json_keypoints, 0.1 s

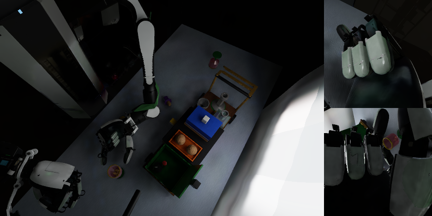R 391 -327 150, 25 -24 -94, -71 -71 -1, 25, tips 39 93 67, 40 43 72, 23 74 8, 39 72 -5, 53 72 -17. L 393 -151 70, 63 -70 -34, -74 -67 0, 60, tips 28 -115 74, 29 -29 78, 20 -74 9, 32 -73 -5, 47 -73 -20. Camera 578 -108 717, -26 32 -91, 77 63 0
{"right": {"points": [361.2, -297.7, 262.5, 407.2, -310.7, 150.2, 375.3, -342.5, 149.8], "thumb": [39.3, 93.4, 67.0], "index": [39.9, 43.3, 72.2], "middle": [23.4, 73.7, 8.3], "ring": [38.7, 71.8, -4.9], "little": [52.7, 72.4, -16.7]}, "left": {"points": [317.0, -67.3, 111.2, 363.0, -177.7, 70.1, 422.1, -124.2, 69.7], "thumb": [27.6, -114.6, 74.2], "index": [29.3, -29.2, 77.9], "middle": [19.5, -73.8, 8.9], "ring": [32.0, -72.8, -4.8], "little": [47.3, -72.7, -20.0]}}

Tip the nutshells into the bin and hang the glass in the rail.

{"right": {"points": [361.1, -297.7, 262.3, 408.6, -308.9, 150.0, 373.7, -343.8, 149.5], "thumb": [39.4, 92.6, 66.9], "index": [39.9, 43.5, 72.1], "middle": [23.3, 73.7, 8.2]}, "left": {"points": [327.8, -80.0, 111.3, 371.5, -192.5, 70.2, 435.4, -134.4, 69.9], "thumb": [27.8, -113.8, 74.1], "index": [29.4, -30.1, 77.8]}}
